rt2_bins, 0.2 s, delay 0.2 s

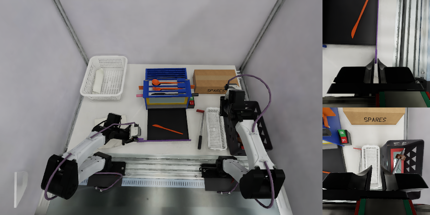R 282 -324 177, 69 -12 -71, -5 -99 12, 25. L 154 152 51, 9 -79 -61, -100 -10 -3, 6. Camera -171 2 960, 51 2 -86, 3 -100 0

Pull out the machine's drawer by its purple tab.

0 128 128 128 128 128 128 180 128 128 128 128 128 128 177
